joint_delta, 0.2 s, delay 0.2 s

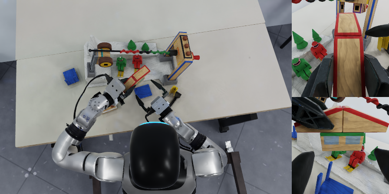R joints -18 -23 39 -22 6 6 -10, 289 27 119, 77 63 11, 60 -76 24, 77. L joints -26 68 -10 -30 -58 32 -14, 303 79 148, 63 -71 -31, -77 -63 -11, 31. Camera -32 36 1013, 31 -1 -95, -4 -100 0

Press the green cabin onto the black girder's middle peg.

R500500500500500501500501 L498496499495508499504487
